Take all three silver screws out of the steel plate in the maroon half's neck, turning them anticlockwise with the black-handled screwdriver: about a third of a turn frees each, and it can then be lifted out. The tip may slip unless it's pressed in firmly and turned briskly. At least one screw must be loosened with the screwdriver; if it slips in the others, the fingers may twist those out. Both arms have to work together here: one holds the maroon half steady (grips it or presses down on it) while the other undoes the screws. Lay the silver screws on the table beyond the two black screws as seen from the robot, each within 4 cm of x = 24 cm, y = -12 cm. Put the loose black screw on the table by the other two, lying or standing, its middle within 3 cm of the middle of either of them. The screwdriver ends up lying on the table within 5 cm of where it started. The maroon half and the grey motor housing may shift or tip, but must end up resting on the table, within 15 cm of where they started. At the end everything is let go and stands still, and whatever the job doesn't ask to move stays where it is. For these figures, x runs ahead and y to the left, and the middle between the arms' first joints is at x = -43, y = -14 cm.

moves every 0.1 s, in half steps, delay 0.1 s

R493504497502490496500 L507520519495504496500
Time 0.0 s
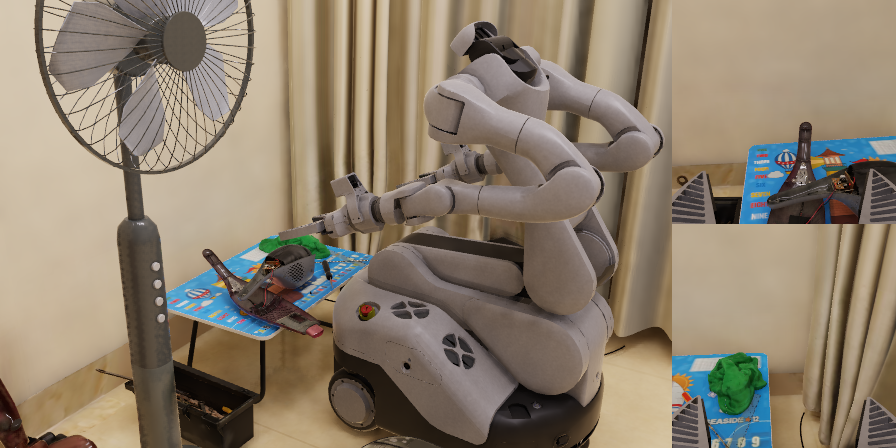C520 R548654765426538556559497581118e666600655 L471650659424536554557499582119e601597562

R485510495503480495500 L515540538491510491500
R477512492502474492500 L518546551489512490500
R477514492502472492500 L517546552489512490500
R477512493503474495500 L516544550491512491500
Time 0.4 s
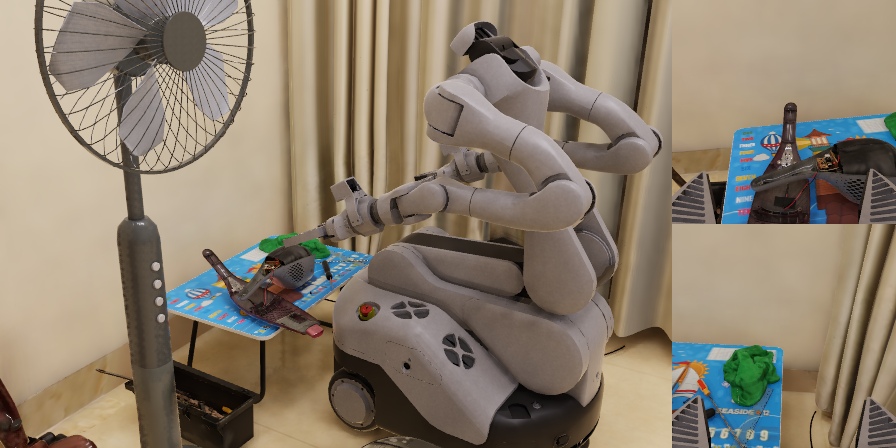C520 R545656764420541544545493589118e669606662 L475660667430545556563500578119e595605562

R477512493503476495500 L516544550491512491500
R477514493502474492500 L516548550489514490500
R478512494502474492500 L515546549489512490500
R478512494503474493500 L516546551489512490500
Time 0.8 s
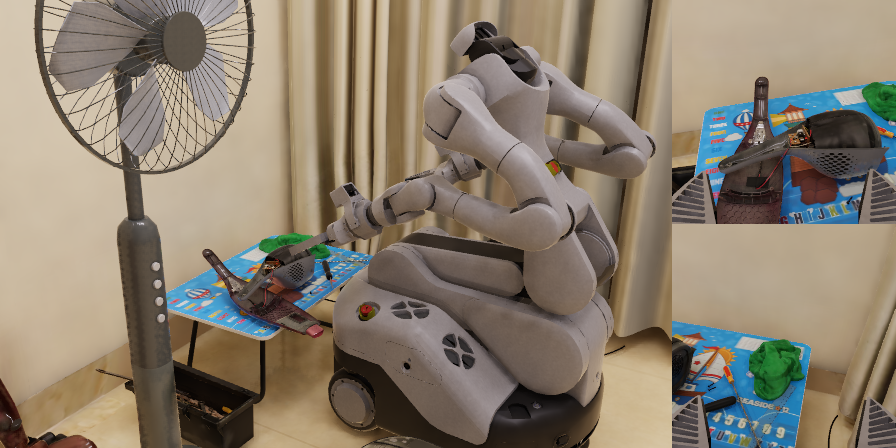C520 R541658763416544532530490595118e671613673 L479668675438553558569501573119e586616563

R478512494503474493500 L516548551489512490500
R478512494503474493500 L513546548488512492500
R478512494503474493500e508520587 L511548547488512492500
R478512494503474493500e504518590 L508550548489512490500
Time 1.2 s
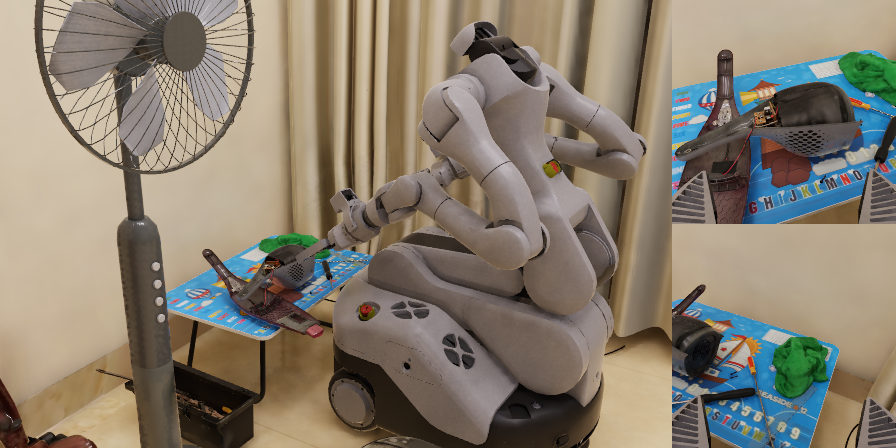C520 R537660761414548517512487598118e672619688 L483679685447562558574501567119e574628569

R480512495503474493500 L506548545491512491500
R479512497502474490500 L504550544492510494500
R479512497502472490500 L506556545492510494500
R478510499503476493500 L502554538492508494500
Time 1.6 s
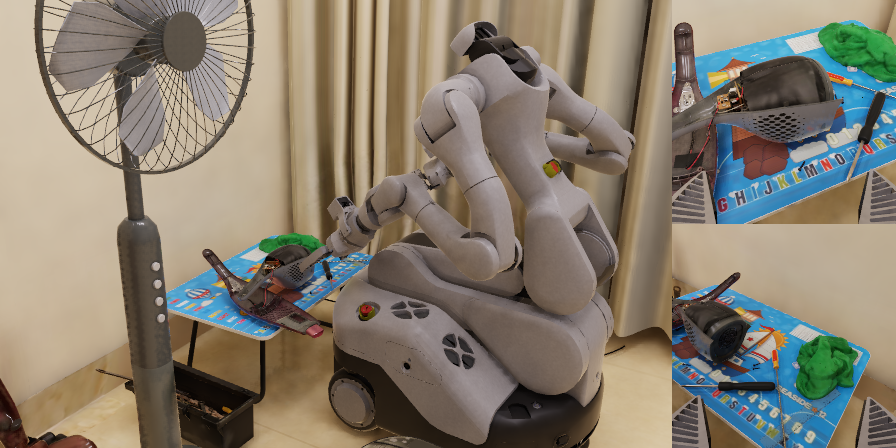C520 R533663759415553502493486599118e672621704 L485689693455568558579500561119e563636576

R476512500505472494500 L497550534492508494500
R470512493504464491500 L500552538493508492500
R468512492505460489500 L500532524497506496500
R467512495507460490500 L499510511
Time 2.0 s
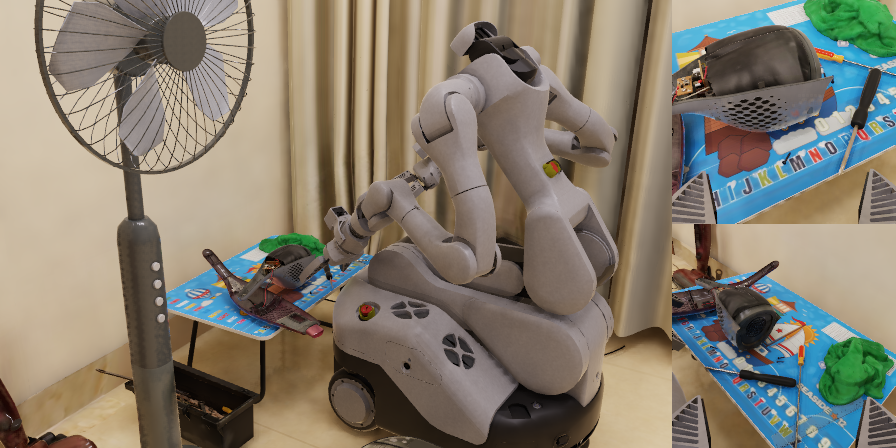C520 R529667757420559485471485595118e667622723 L485699699461573556582500557119e555641583

R467512495507460490500
R466510497507462490500
R466506502506462492500
R465506504506462492500
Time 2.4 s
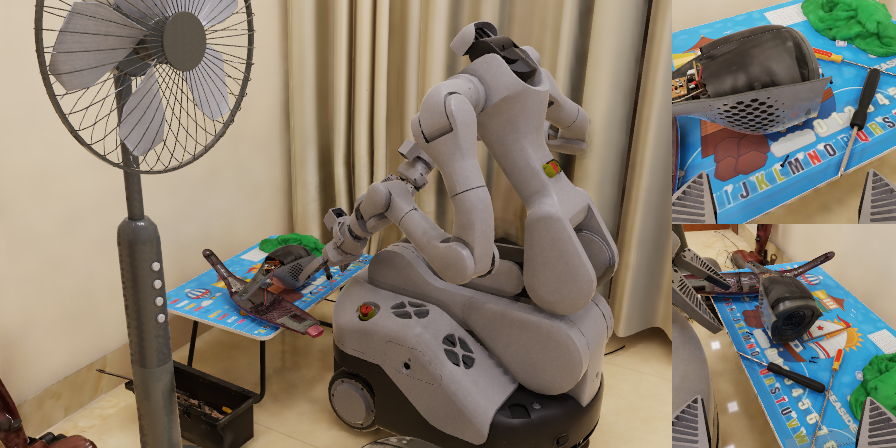C520 R524672753434566463442488581118e655619746 L485700700462573556583500556119e554641583

R464502510508462493500
R461498513510462493500e412464589
R457492517510462493500e400476577
R454486523511462496500
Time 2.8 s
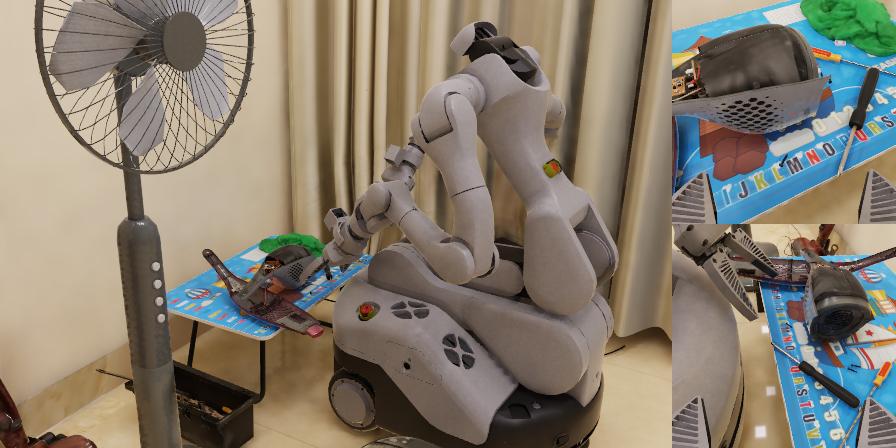C520 R521678749451571449423493564118e642615760 L485700700462573557583500556119e554641583

R446482526510464498500
R447488510508466497500
R456486508504478500500e431470538
R462476520505482503500e446452541
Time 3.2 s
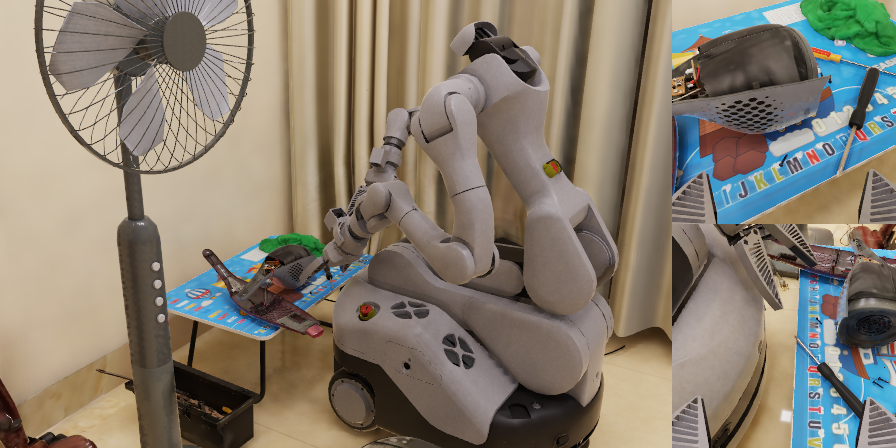C520 R516680749469575442410496543118e622615768 L485700700462573557583500556119e554641583

R471488515504482500500
R468484516506482501500
R469484510504486502500
R476484509503492504500
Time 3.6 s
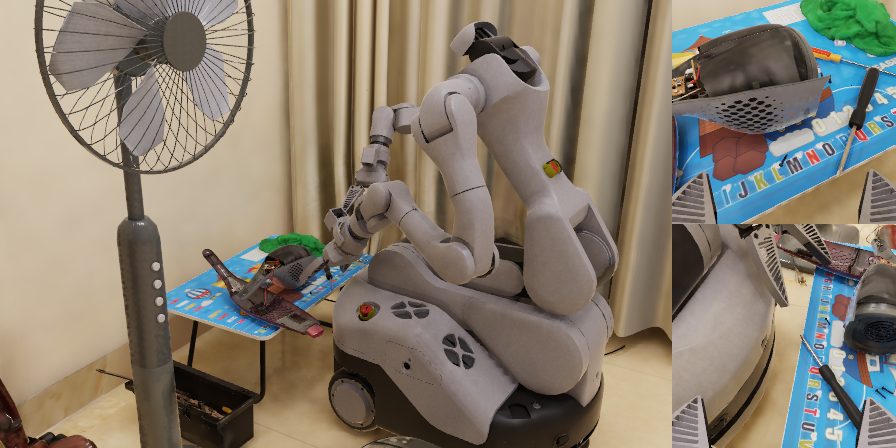C520 R513681750479577440405498531118e612608773 L485700700462573557583500556119e554641583

R482488505502492501500
R490500498501488498500e462468515
R479492503503486499500
R472486507504488502500
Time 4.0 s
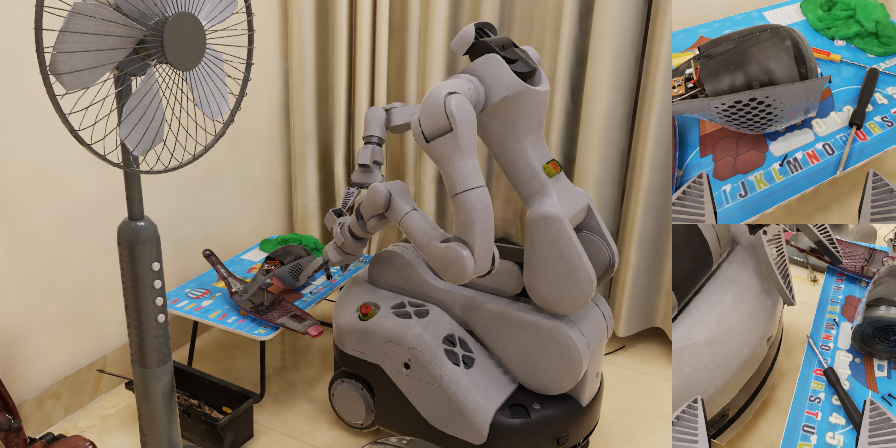C520 R512682750485578439403500524118e606604776 L485700700462573557583500556119e554641583

R479488501501492503500
R488492501
R496496500e496486505
Re499486506
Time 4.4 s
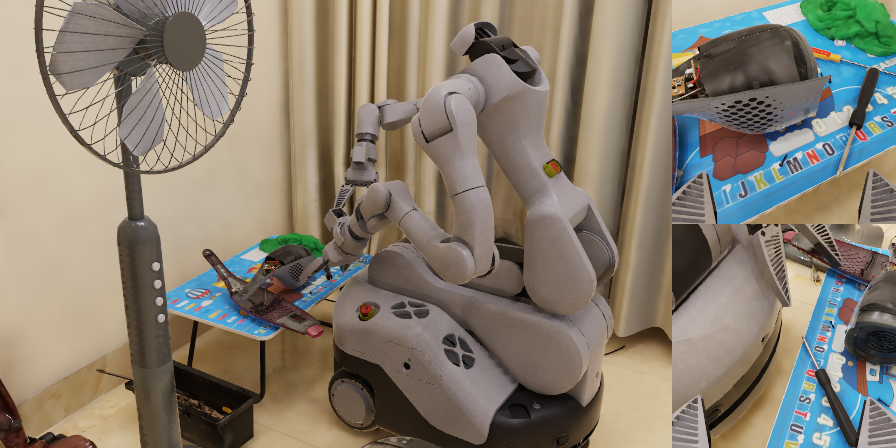C520 R509681750487578439402499520118e600601777 L485700700462573557583500556119e554641583

R494492504
R496494503
hold
hold
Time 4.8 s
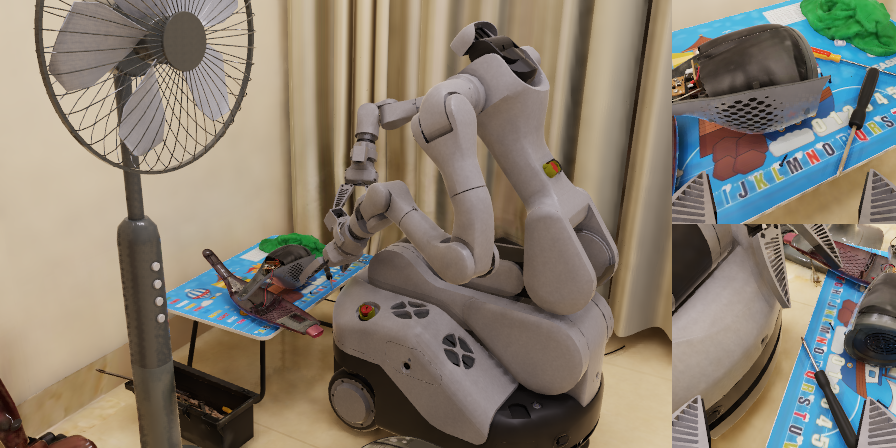C520 R508680750487578439402499520118e600599777 L485700700462573557583500556119e554641583

hold
hold
hold
L494510508493510497460
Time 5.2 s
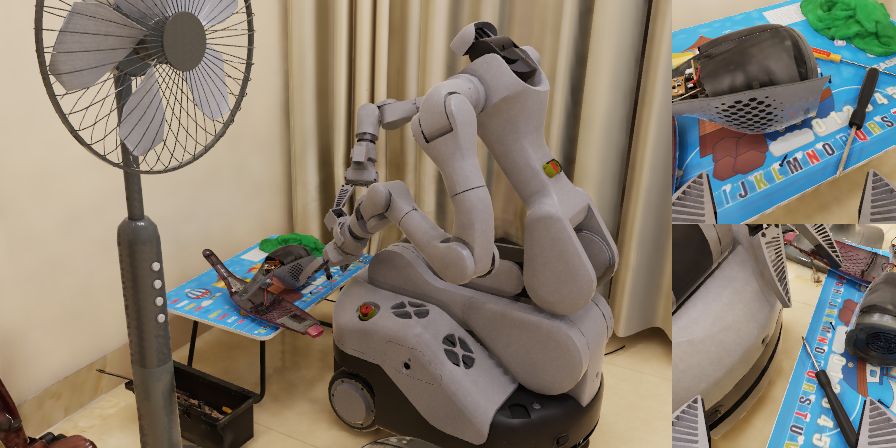C520 R509680750487578439402499520118e600599777 L485700700462573557583500556119e552641583

L491518515487520494460
L478520523484530497460
L476524528482534496460
L468526525481534498460
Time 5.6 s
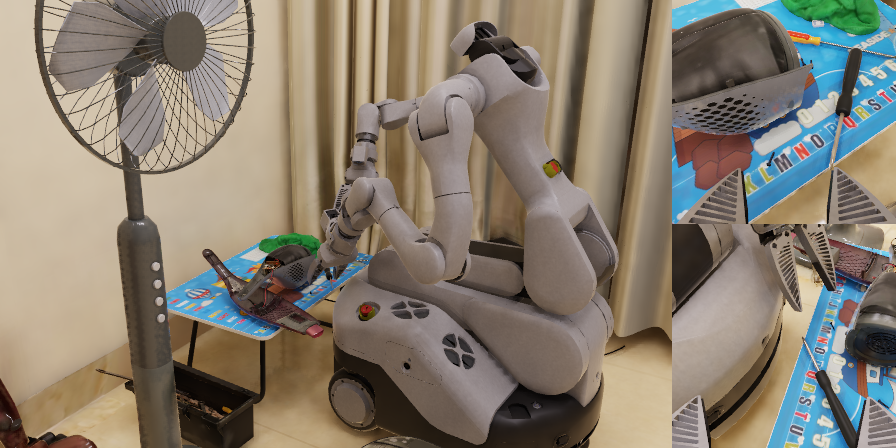C520 R509680750487578439402499520118e600599777 L486706705477580556592499539045e533640586

L464524521479532497469
L457510506483518503486e349430516
L452508504485516504494e379436523
L450510508489516504500
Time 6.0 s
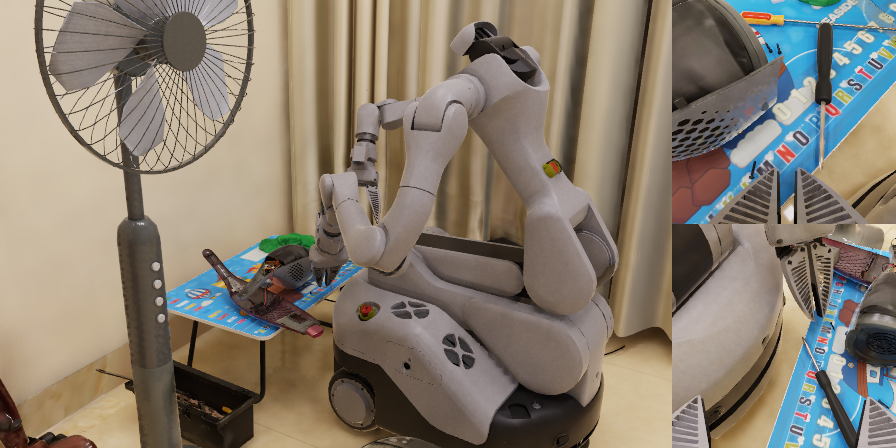C520 R509680750487578439402499520118e600599777 L484711707489586550597499523012e507631589

L465506514493514501500
L473504511497508501500
L477504511
L483506508e479478497
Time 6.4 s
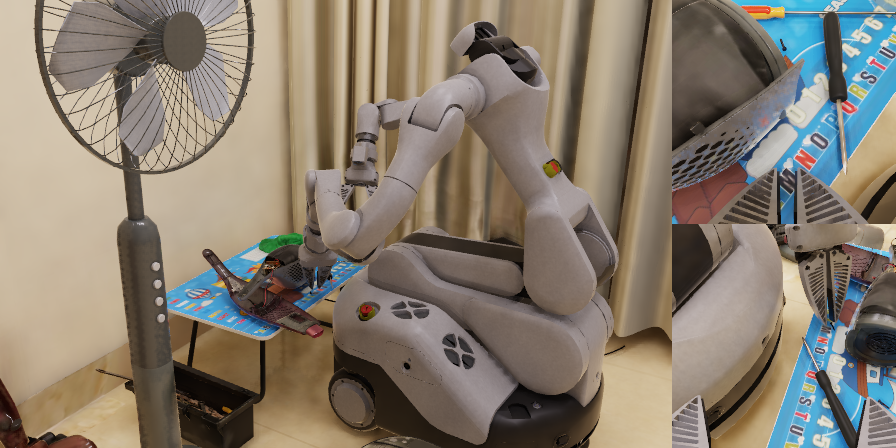C520 R509680750487578439402499520118e600599777 L480712710493587549599499516012e496624592

L489506506503500504500e480476495
L479502503
L486506502
L491508505502500501500
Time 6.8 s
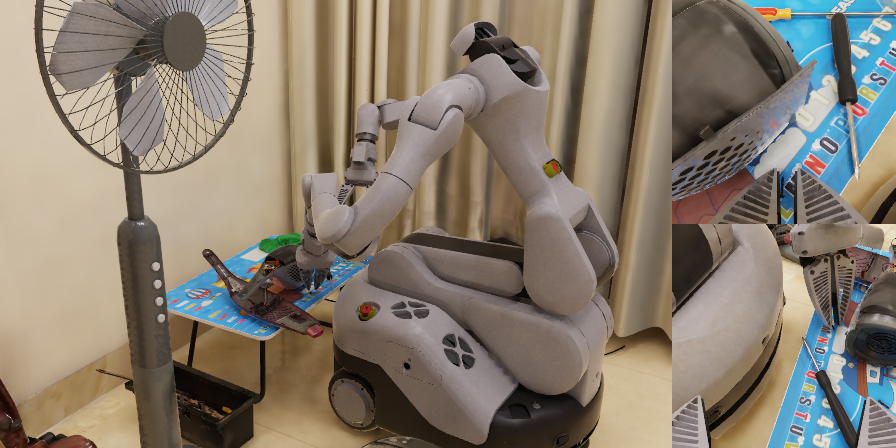C520 R509680750487578439402499520118e600599777 L479714710492586550599500516012e494621592

L491504505e486484498
L495502502e487486499
L489496499
L494498499
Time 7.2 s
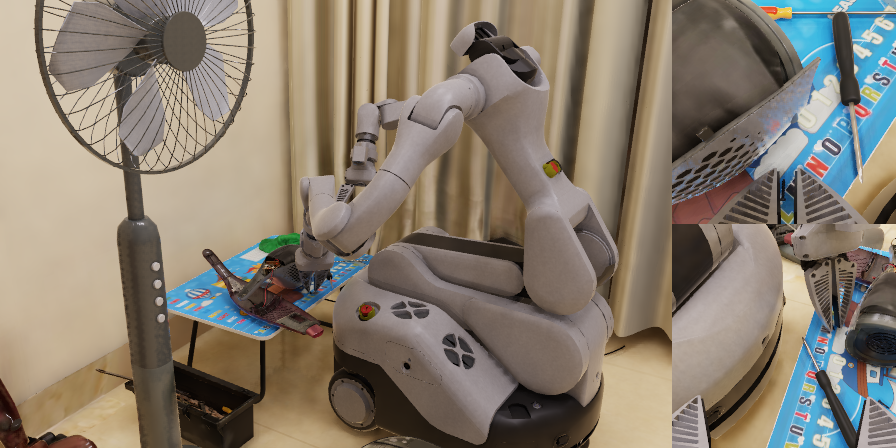C520 R509680750487578439402499520118e600599777 L478715711492586550599499516012e492620592

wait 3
L497500501
L498502499
L499506497
L499508497
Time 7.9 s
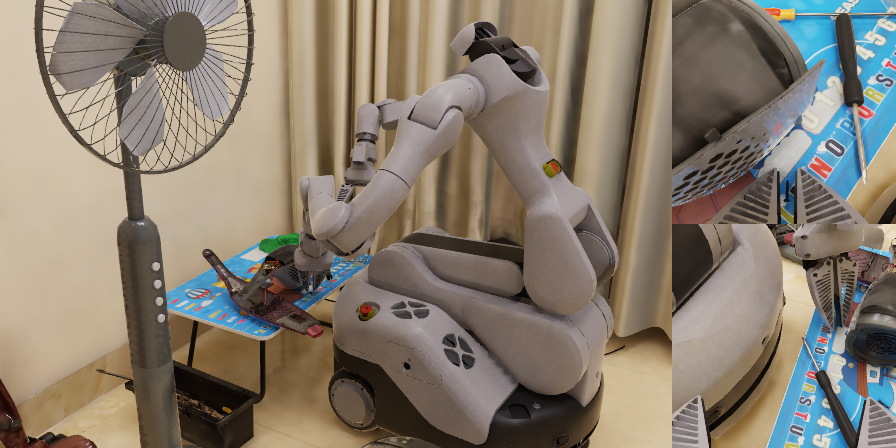C520 R509680750487578439402499520118e600599777 L477715711492586551599500516012e492619591

L502508496e487484499
L502508496e485482499
L487500499
L492502498
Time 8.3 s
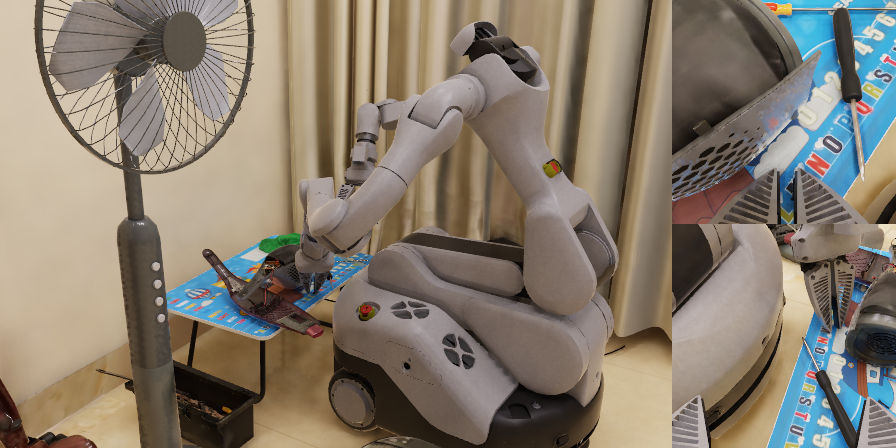C520 R509680750487578439402499520118e600599777 L478716711492586550599500516012e491618591

hold
L503504499
L501504498
L501504498e488486501
Le488486501
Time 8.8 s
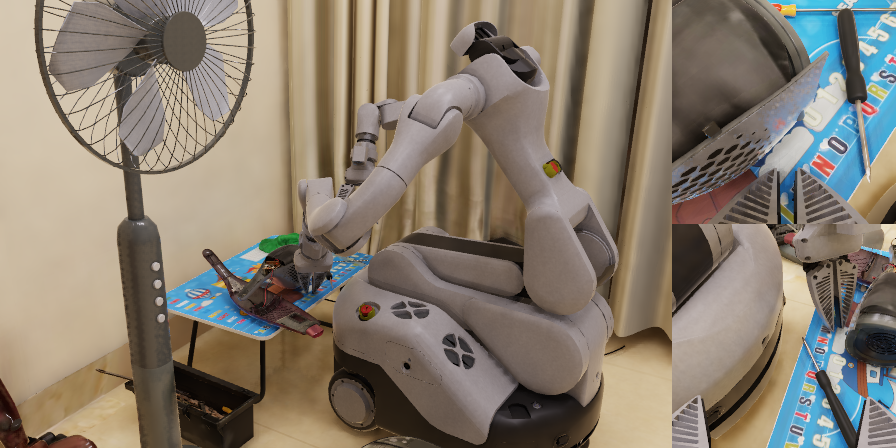C520 R509680750487578439402499520118e600599777 L477716711492586551599500516012e490617591

L495502496
L497504496
L501504498
hold
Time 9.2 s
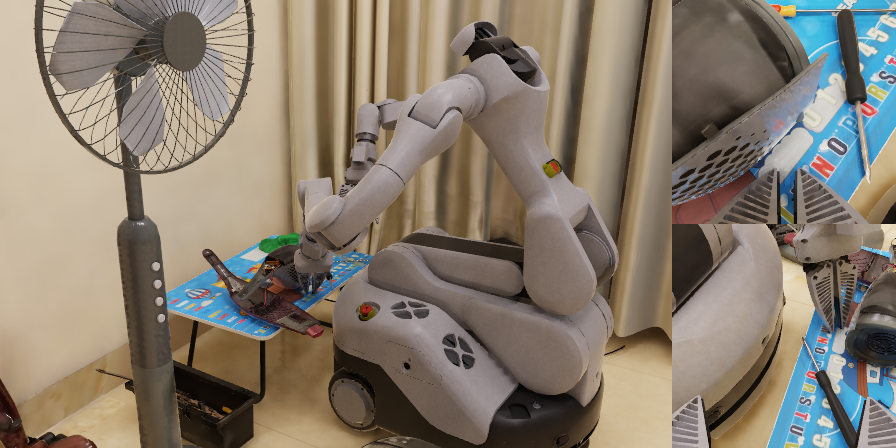C520 R509680750487578439402499520118e600599777 L477716711492586551599500516012e489616592

hold
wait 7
L502502496500500500488
L502502496500500500488
hold
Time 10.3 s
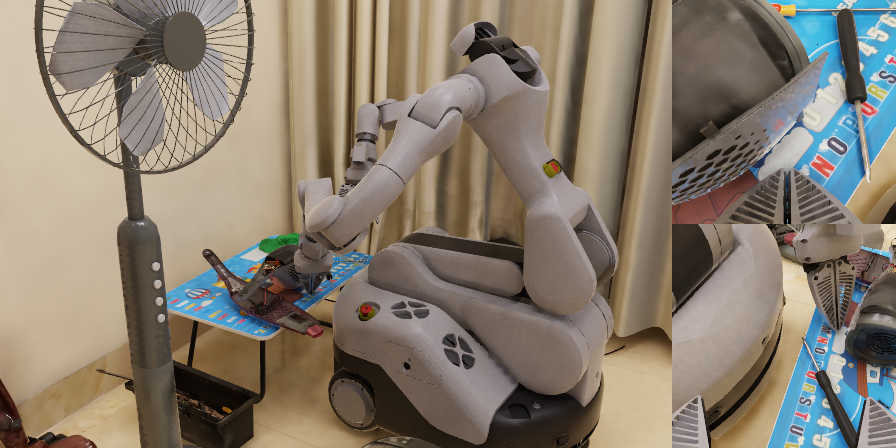C520 R509680750487578439402499520118e600599777 L477716711492586551599500516001e489616592

hold
hold
hold
L501496498
